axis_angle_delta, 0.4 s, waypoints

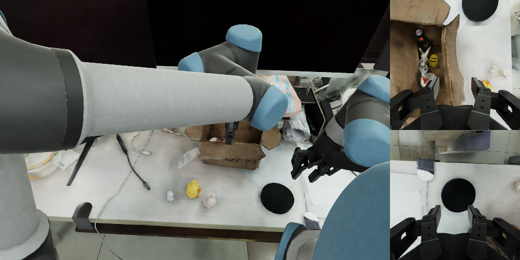R 307 -264 143, 3 24 -97, 7 97 24, 43. L 429 -78 188, 1 1 -100, -96 27 -1, 49. Camera -109 49 720, 72 -3 -69, -4 -100 0

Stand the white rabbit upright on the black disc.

right position: 0.0 0.3 0.0; rotation: -0.98 0.18 0.03 0.2; gripper: 4.3
left position: -2.1 11.7 8.8; rotation: -0.88 -0.48 0.05 0.2; gripper: 4.9
